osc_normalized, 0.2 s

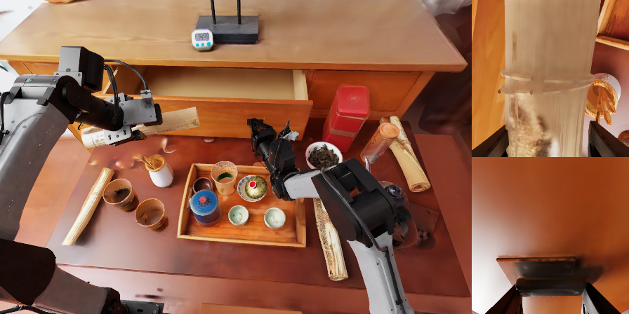R 548 -10 89, 91 41 0, 0 0 -100, 41. L 401 279 240, 48 -19 -86, -86 -27 -43, 52. Camera 13 -1 698, 56 6 -83, 6 -100 -3

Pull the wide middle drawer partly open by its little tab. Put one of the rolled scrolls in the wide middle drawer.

[0.004, -0.003, 0.000, 0.000, 0.000, 0.000, 0.37, -0.024, -0.024, 0.013, 0.026, -0.021, -0.051, 0.15]
